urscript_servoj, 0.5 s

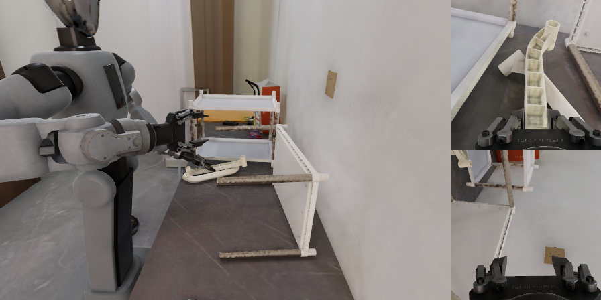R joints -126 17 87 123 -16 35 -6, 425 -223 424, 62 77 -15, 2 18 98, 61. L joints 104 -38 -9 -115 -54 -13 -33, 387 286 26, 88 -1 -47, 8 -98 17, 30. Camera 514 -856 646, -5 91 -41, 100 6 0
servoj([-2.2062, 0.2992, 1.5130, 2.1532, -0.2847, 0.6092, -0.1072]) # right
rq_move(102) # right
servoj([1.8150, -0.6570, -0.1534, -2.0097, -0.9402, -0.2214, -0.5739]) # left
rq_move(181) # left

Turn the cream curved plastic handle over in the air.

servoj([-2.2891, 0.3279, 1.3121, 2.2435, -0.1244, 0.4816, 0.0425]) # right
rq_move(101) # right
servoj([1.9414, -0.5187, -0.2779, -2.1823, -0.9825, -0.2352, -0.6357]) # left
rq_move(255) # left
